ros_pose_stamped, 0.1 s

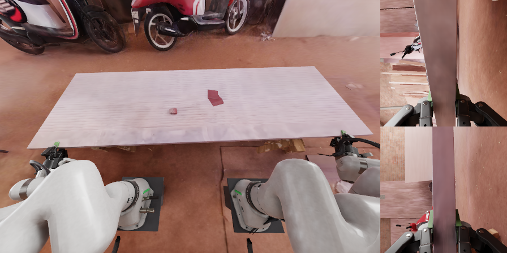R 379 -1073 -15, 92 -39 0, -1 -3 -100, 32. L 271 906 -15, 98 21 0, -1 2 -100, 32. Camera 65 12 694, 45 0 -89, 1 -100 0
right_pose: {position: {x: 0.3786, y: -1.0733, z: -0.0146}, orientation: {x: -0.399, y: 0.583, z: -0.595, w: 0.383}}
right_gripper: {position: 0.0315}
left_pose: {position: {x: 0.2713, y: 0.9063, z: -0.0146}, orientation: {x: -0.546, y: 0.452, z: -0.437, w: 0.554}}
left_gripper: {position: 0.0315}

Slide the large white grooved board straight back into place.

right_pose: {position: {x: 0.3416, y: -1.0770, z: -0.0049}, orientation: {x: -0.387, y: 0.577, z: -0.604, w: 0.391}}
right_gripper: {position: 0.0004}
left_pose: {position: {x: 0.2892, y: 0.9287, z: 0.0052}, orientation: {x: -0.537, y: 0.445, z: -0.443, w: 0.564}}
left_gripper: {position: 0.0001}
